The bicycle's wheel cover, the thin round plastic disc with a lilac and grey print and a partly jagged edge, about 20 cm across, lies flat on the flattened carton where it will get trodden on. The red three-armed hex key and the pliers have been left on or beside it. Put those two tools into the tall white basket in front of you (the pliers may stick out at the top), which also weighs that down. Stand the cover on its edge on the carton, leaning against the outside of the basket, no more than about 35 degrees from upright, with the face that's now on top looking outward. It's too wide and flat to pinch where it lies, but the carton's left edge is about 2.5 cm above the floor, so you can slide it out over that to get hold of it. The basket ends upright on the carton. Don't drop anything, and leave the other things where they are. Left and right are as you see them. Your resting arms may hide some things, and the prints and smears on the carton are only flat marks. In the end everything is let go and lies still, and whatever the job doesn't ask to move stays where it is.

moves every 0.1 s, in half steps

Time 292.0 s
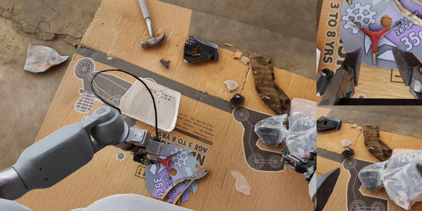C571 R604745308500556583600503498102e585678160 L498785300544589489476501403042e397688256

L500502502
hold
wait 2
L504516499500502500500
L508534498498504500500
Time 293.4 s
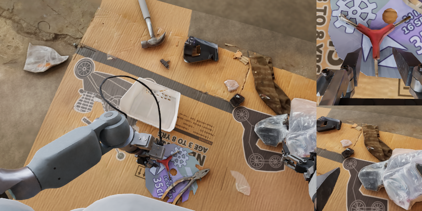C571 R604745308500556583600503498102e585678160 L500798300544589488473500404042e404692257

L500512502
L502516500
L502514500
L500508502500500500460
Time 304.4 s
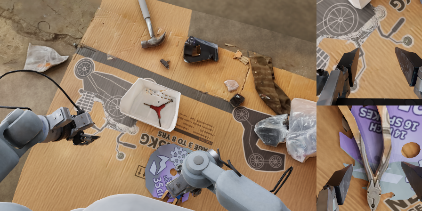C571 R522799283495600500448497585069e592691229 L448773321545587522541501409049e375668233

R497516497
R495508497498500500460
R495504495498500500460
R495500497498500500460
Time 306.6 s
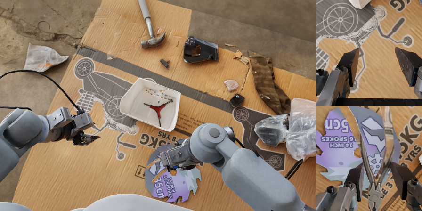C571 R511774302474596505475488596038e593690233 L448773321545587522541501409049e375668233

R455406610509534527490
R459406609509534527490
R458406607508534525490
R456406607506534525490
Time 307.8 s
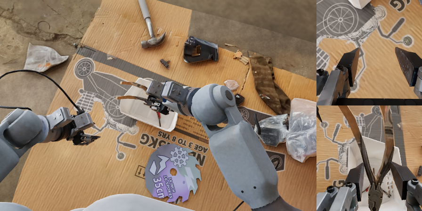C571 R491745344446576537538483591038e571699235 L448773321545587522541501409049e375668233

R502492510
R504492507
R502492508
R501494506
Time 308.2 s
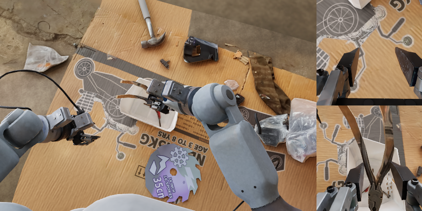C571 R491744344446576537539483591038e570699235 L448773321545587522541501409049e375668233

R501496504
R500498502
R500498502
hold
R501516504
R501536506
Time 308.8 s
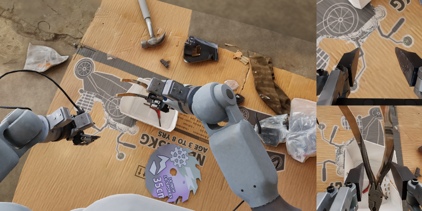C571 R491745346446575538539482590038e570699235 L448773321545587522541501409049e375668233

R503562505
R503578505
R504564501
R504564501498500499490e505498505
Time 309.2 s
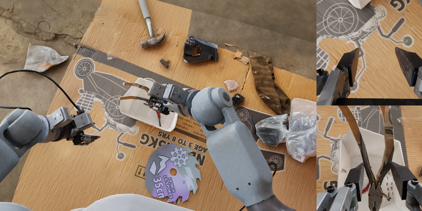C571 R491756348446575538539482590038e568700235 L448773321545587522541501409049e375668233

R504568507e505496511
R507564502
R509556502
R501546504
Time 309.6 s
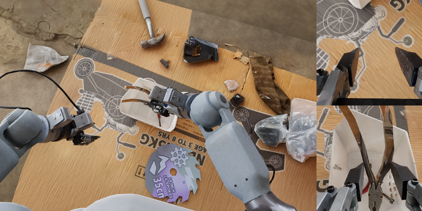C571 R492766349446575538538481590038e568699237 L448773321545587522541501409049e375668233

R503542503e507494513
R502526500e517492512
R504522499
R506524501
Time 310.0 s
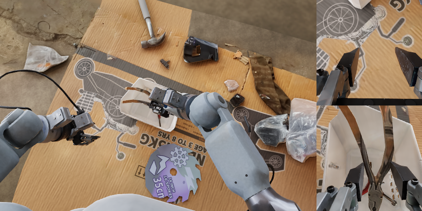C571 R492772350446575538539482590038e569698239 L448773321545587522541501409049e375668233

R504526499
R501516498e513492509
R500514498e517490512
R506518501
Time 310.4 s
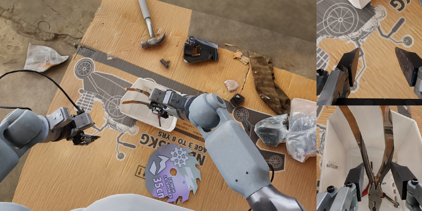C571 R491774350446575538539482590038e570697241 L448773321545587522541501409049e375668233

R506522501
R504522499
R501514498
R501508498500500500516e514494507
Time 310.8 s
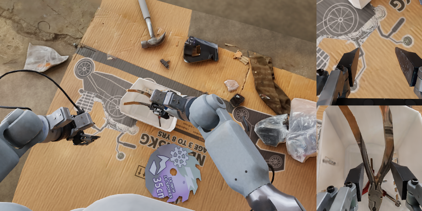C571 R492777351446575538539482590038e570697242 L448773321545587522541501409049e375668233

R501504498500500500516e514494507
R505506497500500498513
R505508495500500498505
R505508495
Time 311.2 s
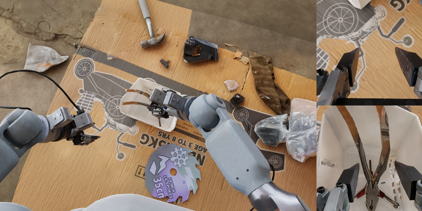C571 R492776351446575539539481590052e571696243 L448773321545587522541501409049e375668233

R503506495
R503506495
R501504496
R501504498
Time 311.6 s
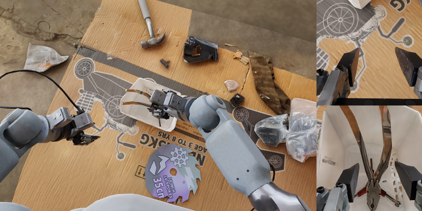C571 R492777351446575538539481590052e571696242 L448773321545587522541501409049e375668233

hold
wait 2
R500480498
R499458494
R497420495
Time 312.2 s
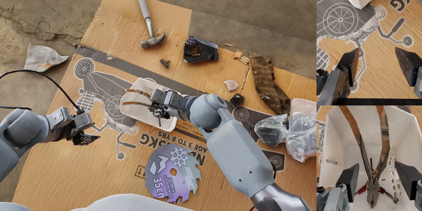C571 R493772349447576538539482590052e574696241 L448773321545587522541501409049e375668233

R498396499
R538402489502500501506 L518506491499494502500
R578418475502500501506e585476467 L535510483499490504500
R610448463502500500510e592472449 L572514464498486509500
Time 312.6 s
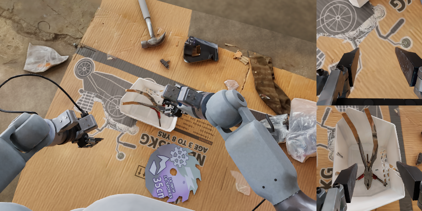C571 R504756345447576538539482590058e586692236 L451775319539589524547503412049e377670231

R613464458502498500507 L588518456497480513500
R617470455502500500511 L611518442497476511500
R568482473500500500508 L576506467499486504500
R566480474500498502505 L576514457495488512500e465454684
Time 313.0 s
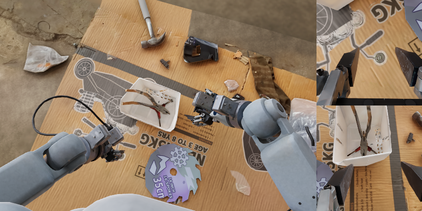C571 R523752338446575538539482590069e600687225 L467779311530591527561504421049e380674238

R589472460500498502507 L591522459497480521500e520500683
R631476456501502498506 L626532424493474522500e581556647
R619472455502500500511 L629534419494472524500e622594596
R619476455500500500508 L637534419494470526500e656620542
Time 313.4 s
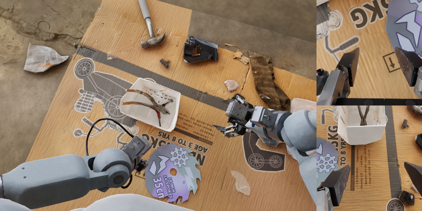C571 R544747330446575538539482590077e611679214 L483783303515595529573509432049e388680259

R619474455500500500511 L638534423495472522500e673620501
R623476454500500498508 L633532430496474517500e671598477
R623476454500500498511 L616538443497482511500
R623478456500502498508 L609542451498490507500
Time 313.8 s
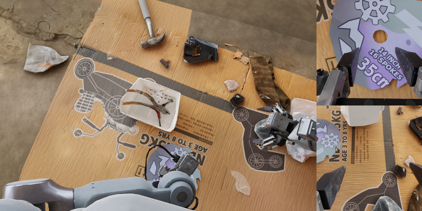C571 R571741319446575538538481590091e621665202 L513791287498596526583517447049e424701256

R616482459500502498510e523452457 L595540460499496506500
R605484460500500498506e518458465 L588538464e597510518
R581488470500502500506 L562530477e570500532
R563494479 L545520489
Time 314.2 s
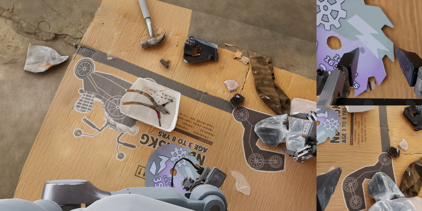C571 R590738312447575539539481590099e625657195 L529798280495596526584518448049e442703257

R528498487 L522510497
R511500495 L508504500e509498512
L501500506e499498513
L501498506
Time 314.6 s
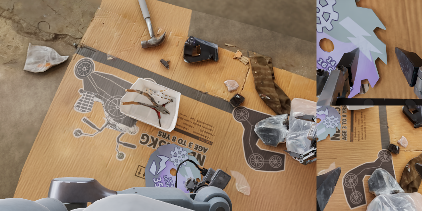C571 R592738311447575539539481590100e626655194 L531799279495596526583518448049e445703258

hold
hold
L499506504
L499510506500498498500
L499512504
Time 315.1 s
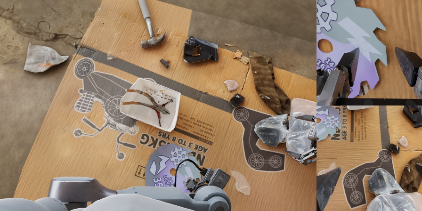C571 R592738311447575539539481590100e626655194 L531800279496597526584518448049e445703259

L497512505e503490536
L499514504e506490542
L500510510
L500508500
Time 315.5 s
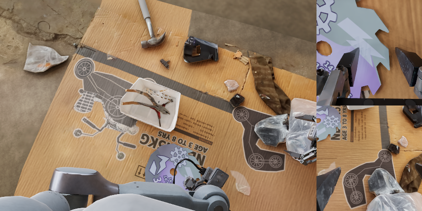C571 R593738311447575539539481590100e626655194 L530802280495596526584518449049e446702264

L501506498
L504504499e505494521
L504504499e506492525
L503504503
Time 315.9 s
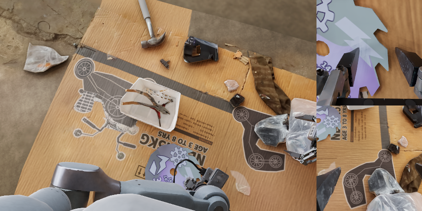C571 R593738311447575539539481590100e626655194 L531803280496596526584518449049e447701266

L500506500
L500500500
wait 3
L495504503
L489506507
L484504512
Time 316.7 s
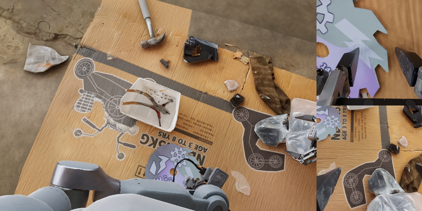C571 R593738311447575539539481590100e626655194 L531803281497597526584517448050e446701267

L477504516500496502500
L473504517501494504500
L473504515501494504500e488492519
L473504515e487492522
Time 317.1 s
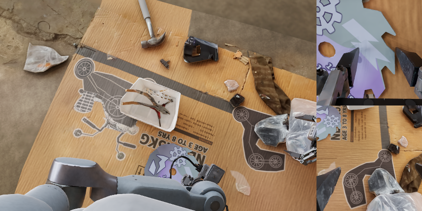C571 R593738311447575539539481590100e626655194 L528803283495597525586517451050e444700269

L471502517503496503500
L472502513
L471504509
L473504509
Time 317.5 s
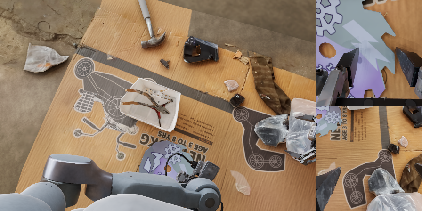C571 R593738311447575539539481590100e626655194 L524803286494596527586518453050e441699271

L473504509
L471504509
L471502509e480492517
L471502509e480490517
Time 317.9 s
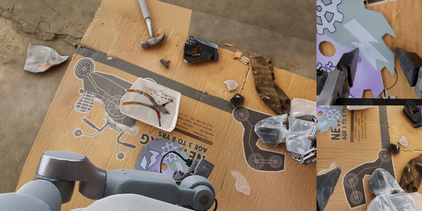C571 R593738311447575539539481590100e626655194 L520803287494596526586518453050e438698273

L471502509
L473504507
L475504506
L473502509
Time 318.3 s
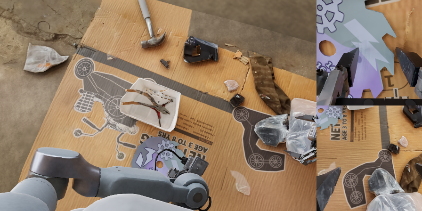C571 R593738311447575539539481590100e626655194 L516802289494596526586518453050e434697274

L471502509
L473502509
L475502508
L475504508
